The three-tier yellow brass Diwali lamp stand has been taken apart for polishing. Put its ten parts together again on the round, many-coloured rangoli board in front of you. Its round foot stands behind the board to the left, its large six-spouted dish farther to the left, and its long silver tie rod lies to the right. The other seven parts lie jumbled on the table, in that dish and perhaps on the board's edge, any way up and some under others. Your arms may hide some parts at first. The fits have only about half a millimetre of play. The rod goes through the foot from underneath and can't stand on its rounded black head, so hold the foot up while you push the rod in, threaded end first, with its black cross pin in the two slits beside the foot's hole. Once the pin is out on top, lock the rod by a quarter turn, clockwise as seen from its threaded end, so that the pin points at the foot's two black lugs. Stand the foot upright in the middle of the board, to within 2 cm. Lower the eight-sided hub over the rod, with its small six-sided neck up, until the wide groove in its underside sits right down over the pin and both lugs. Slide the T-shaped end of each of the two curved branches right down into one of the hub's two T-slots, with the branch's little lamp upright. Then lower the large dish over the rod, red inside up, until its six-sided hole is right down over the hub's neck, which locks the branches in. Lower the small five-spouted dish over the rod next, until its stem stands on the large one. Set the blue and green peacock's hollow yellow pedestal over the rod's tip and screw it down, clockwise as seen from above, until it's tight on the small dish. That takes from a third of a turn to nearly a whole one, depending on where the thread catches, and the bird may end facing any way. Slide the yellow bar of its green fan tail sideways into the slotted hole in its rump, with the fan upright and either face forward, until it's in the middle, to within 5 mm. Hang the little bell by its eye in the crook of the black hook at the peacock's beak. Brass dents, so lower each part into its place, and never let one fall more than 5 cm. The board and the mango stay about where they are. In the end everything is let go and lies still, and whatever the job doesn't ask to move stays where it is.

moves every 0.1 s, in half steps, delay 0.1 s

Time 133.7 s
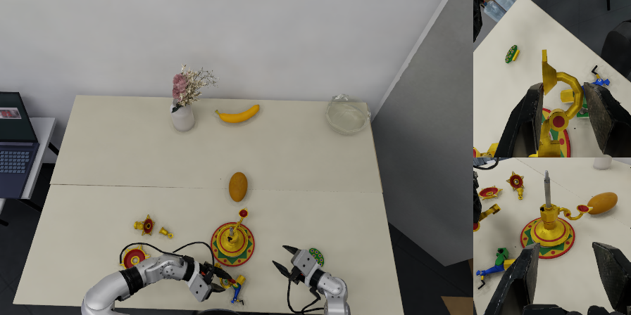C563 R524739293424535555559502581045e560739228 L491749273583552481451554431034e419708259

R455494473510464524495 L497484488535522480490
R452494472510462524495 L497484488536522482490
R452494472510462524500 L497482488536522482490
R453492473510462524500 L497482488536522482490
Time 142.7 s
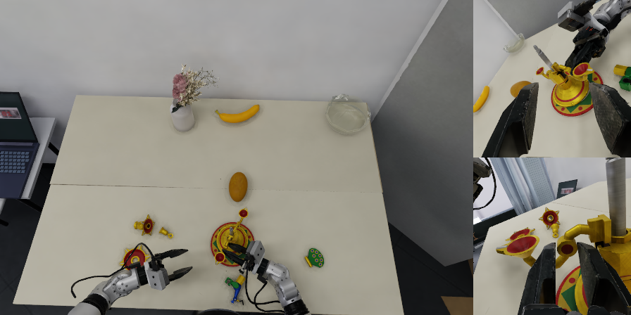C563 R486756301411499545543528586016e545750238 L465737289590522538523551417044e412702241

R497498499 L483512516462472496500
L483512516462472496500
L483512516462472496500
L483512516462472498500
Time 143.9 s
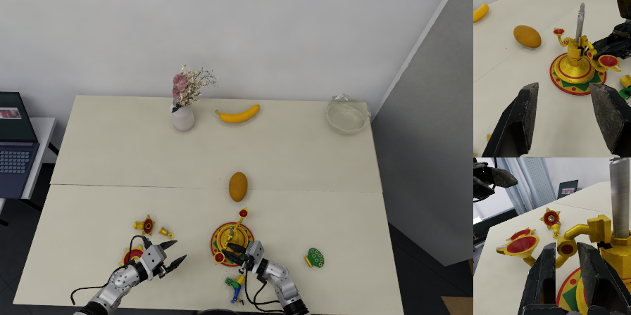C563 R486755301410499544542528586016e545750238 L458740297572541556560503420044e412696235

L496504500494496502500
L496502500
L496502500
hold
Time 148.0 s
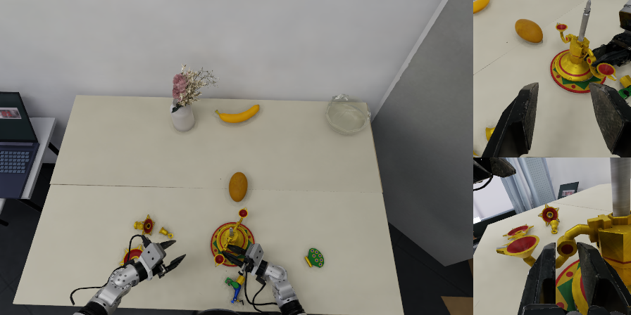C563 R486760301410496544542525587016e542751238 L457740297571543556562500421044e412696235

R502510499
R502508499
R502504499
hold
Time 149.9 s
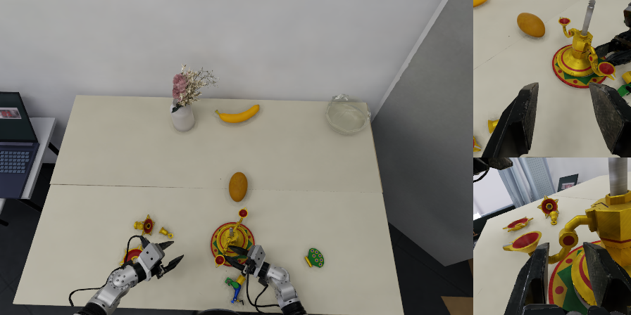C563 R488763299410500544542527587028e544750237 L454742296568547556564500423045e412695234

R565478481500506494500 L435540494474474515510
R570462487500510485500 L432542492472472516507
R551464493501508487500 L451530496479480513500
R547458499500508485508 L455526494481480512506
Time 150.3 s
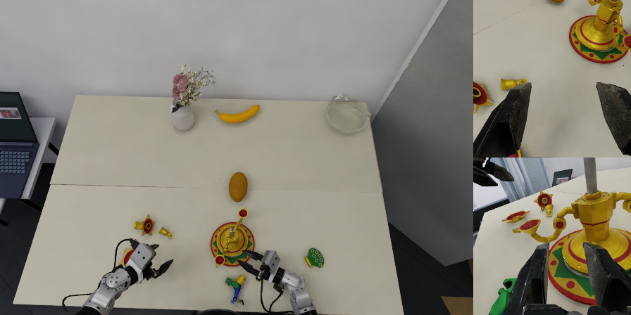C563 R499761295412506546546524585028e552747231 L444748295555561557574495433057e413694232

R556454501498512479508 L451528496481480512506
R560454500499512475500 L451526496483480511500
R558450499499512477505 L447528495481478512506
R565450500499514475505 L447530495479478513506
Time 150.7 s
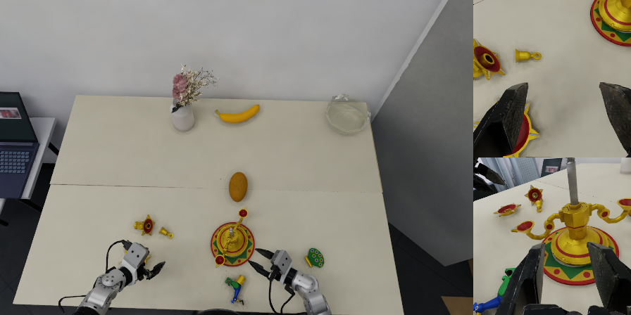C563 R509754295416519551554517583036e560740228 L436753294544571555582494443064e413693231

R560452500499514477500 L449528497481478512500
R561450502499514477500 L447530495480478514506
R561452502499514477500 L446530494480478514506
R557458503500512478500 L450528494481480512500
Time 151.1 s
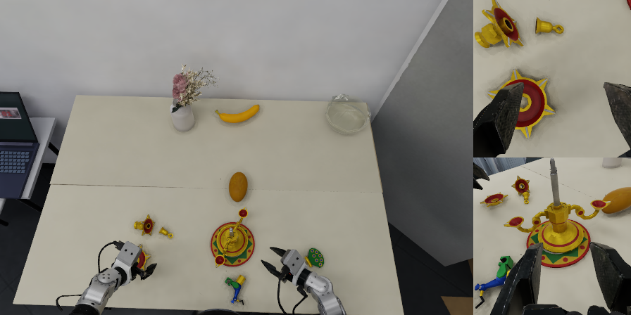C563 R519747294423532555561509579039e566731225 L427758293531580551589495454072e413694233

R543464505500510485506 L455524494485482510505
R535472506502508488506 L460520497487484510505
R529478503501508491500 L466518496488486509500
R525482503501506491500 L471514498490488506500
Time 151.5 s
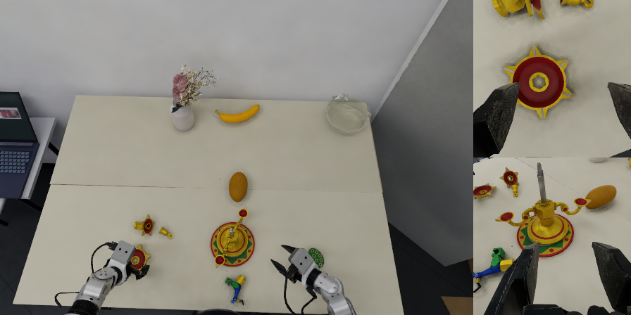C563 R525742294429539558565503576045e569724224 L420762291521587545593497463078e412695235

R520484503502506493500 L478510498491490506500
R517490504500504496500 L480508499493490505500
R512492504 L483508500495492504500
R510494504 L484508502495492504500
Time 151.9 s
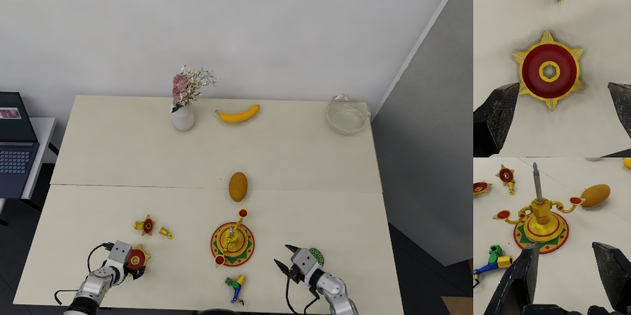C563 R527741294431541559566501575045e570722223 L416764290515590541595498469078e412696236

R511494506 L484506502495494504500
R511494506 L486504501497494503500
R511494506 L491500504
R509496505 L496500506
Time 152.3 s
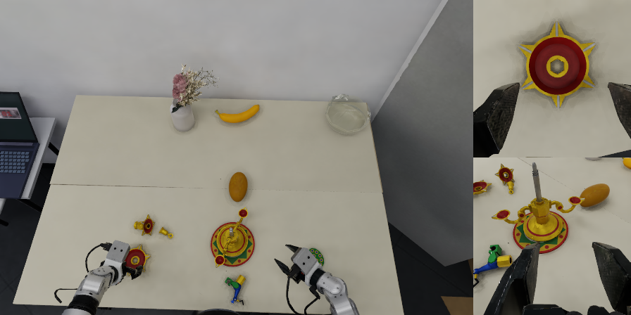C563 R528741294431542560566501575045e570722224 L414766290512591539596499472078e412697237

R505498502 L500500504
hold
hold
hold
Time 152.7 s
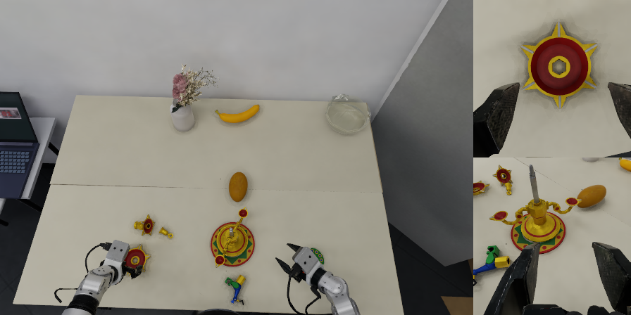C563 R528740295432542560567500575045e570722224 L414766290512591539596499472078e412697237

hold
L499516509
L500532515
L500542517500498500500
L495542515
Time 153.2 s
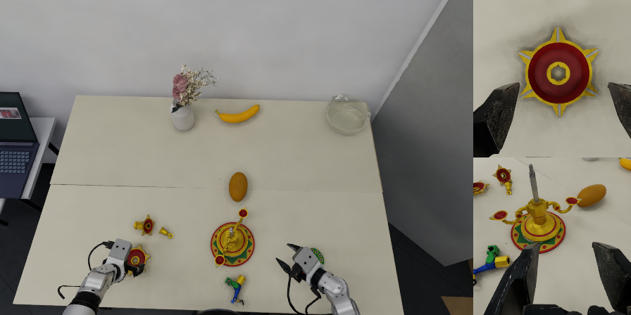C563 R528740295432542560567500575045e570722224 L415769292512591539596499472078e412699240

L496532510
L494524507501496502500
L496518506
L498518507
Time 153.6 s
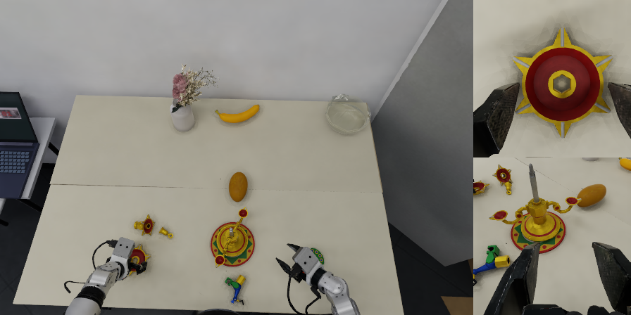C563 R528740295432542560567500575045e570722224 L415775295512591539596499473078e412703243

L497512503
L496508500
L497504497
L499502496
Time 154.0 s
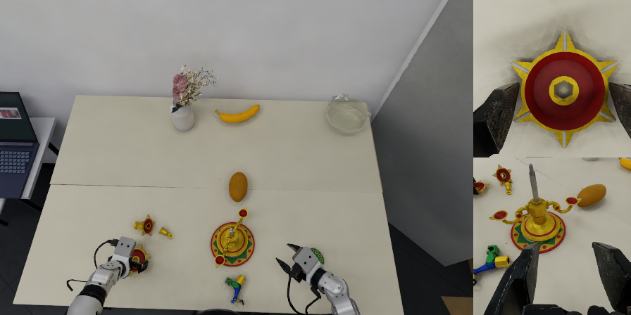C563 R528740295432542560567500575045e570722224 L415776296511591540596499474078e412704245

L499502496500500500460
L499502496500500500460
L499502496500500500460
L499502496498500501460
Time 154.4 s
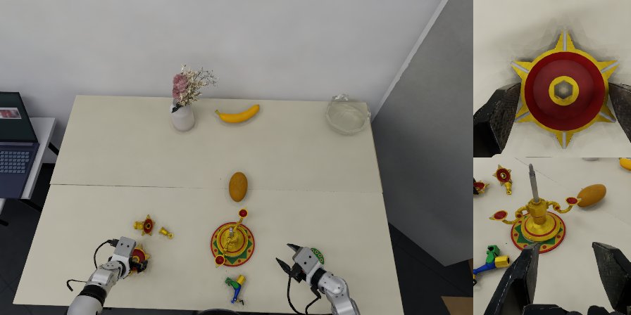C563 R528740295432542560567500575045e570722224 L415776296511591540596500474075e412704245

L499502496498500501460
L499494496
L499486496
L499476498
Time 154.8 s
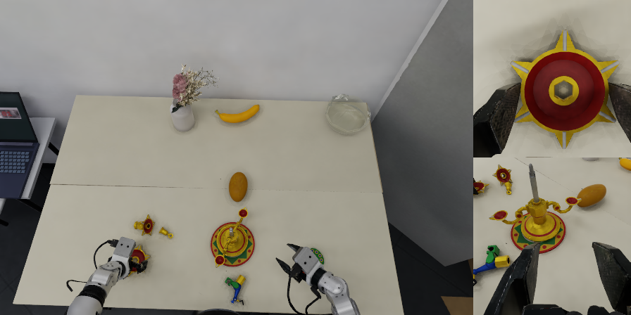C563 R528740295432542560567500575045e570722224 L414776295511591539597500474075e412704244

L502466506
L504456509
L506452509
L505466507
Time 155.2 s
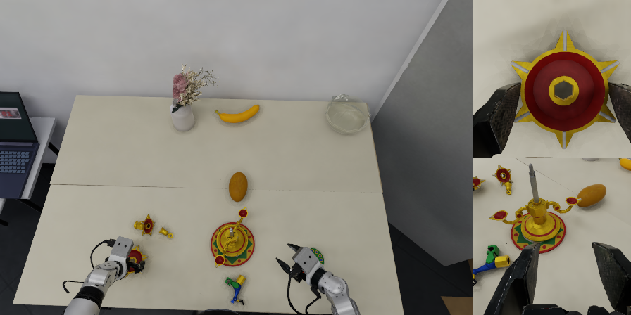C563 R528740295432542560567500575045e570722224 L414771294510592539597500474075e412701243

L505482507
L505490507
L502490510
L502490510
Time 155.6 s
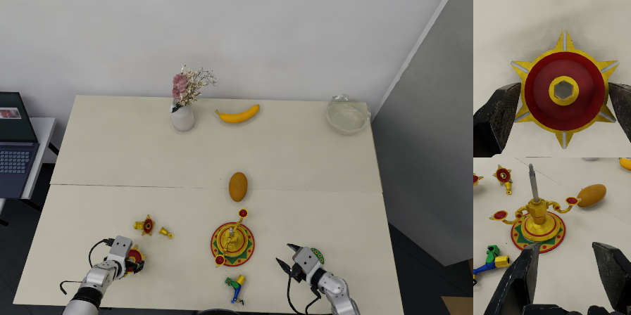C563 R528740295432542560567500575045e570722224 L414769294510592538597500474075e412700242

L502492510
L501494508
L500496506
L501496504
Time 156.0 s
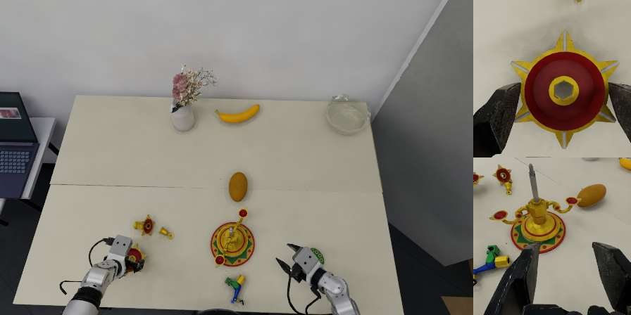C563 R528740295432542560567500575045e570722224 L414768295510592539597500474075e412700242

hold
hold
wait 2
L511486511500502500490
L522472523500506500490
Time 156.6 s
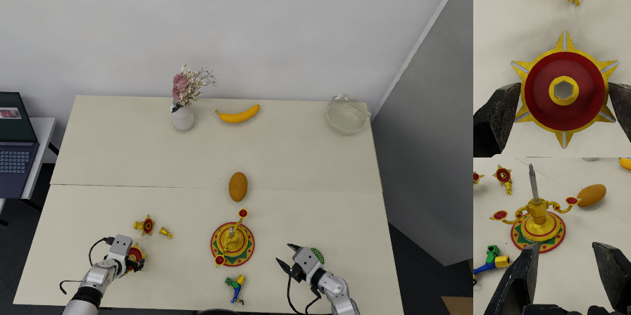C563 R528740295432542560567500575045e570722224 L414768295511591540596500474075e412700242

L543452537500510500490
L556444544497514499490
L570436547498518501490
L578436544496520501490
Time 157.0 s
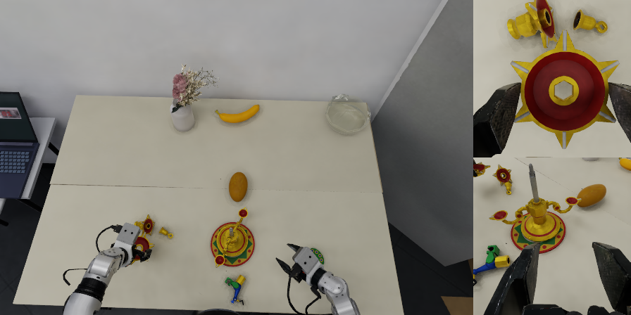C563 R528740295432542560567500575045e570722224 L423758303515591540594499466075e413699246

L575446533497518503490
L570456524496516501490
L567464517498516501490
L569464518500518500490
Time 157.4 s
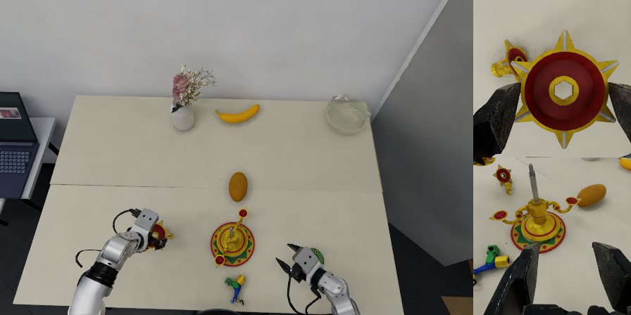C563 R528740295432542560567500575045e570722224 L437749309518591537589500455075e417698254

L572466514500518500490
L574468514500518500490
L574468514498518501490
L575466515498520501490
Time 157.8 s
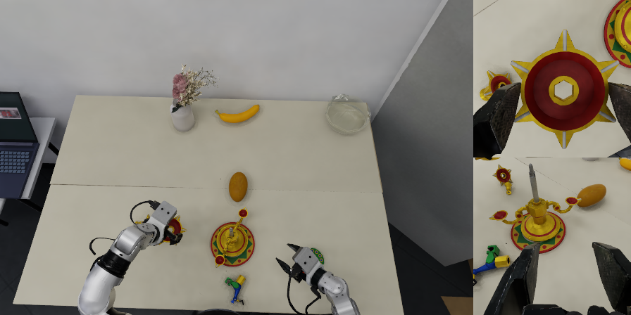C563 R528740295432542560567500575045e570722224 L450743312522591534583500445075e422697261

L573466516500518500490
L572466514500518500490
L571466515500518500490
L571464517501518502490
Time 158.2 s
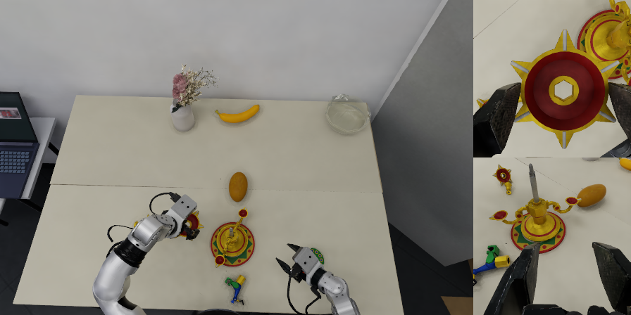C563 R528740295432542560567500575045e570722224 L463737315527591531576500435075e430694268

L570472513501518502490
L572476508501518502490
L571480504501518502490
L565488496501516504490
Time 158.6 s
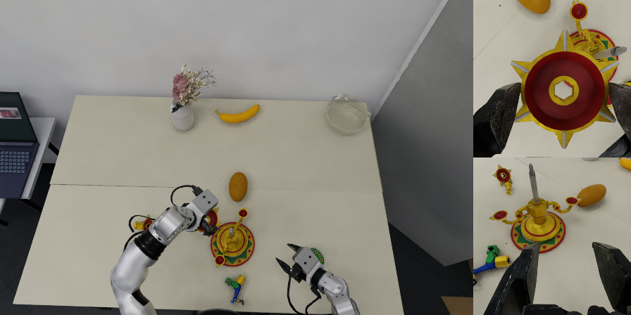C563 R528740295432542560567500575045e570722224 L477733316531591527567499426075e440691273

L553498492503514503490
L545500489503512501490e524488501
L542498487502512499490e522486500
L535500490500510500490
